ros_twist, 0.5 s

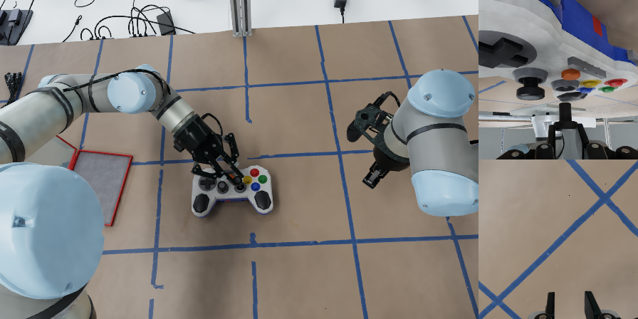R 435 -282 122, 0 0 -100, 71 -70 0, 30. L 455 29 103, -63 -64 -44, 71 -71 2, 22. Camera 171 -12 823, 42 4 -91, -3 -100 -6

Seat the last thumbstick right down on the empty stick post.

right_twist: {linear: {x: 0.000, y: 0.000, z: 0.000}, angular: {x: 0.00, y: 0.00, z: 0.00}}
right_gripper: {position: 0.030}
left_twist: {linear: {x: 0.000, y: 0.001, z: 0.000}, angular: {x: 0.00, y: -0.01, z: 0.00}}
left_gripper: {position: 0.000}
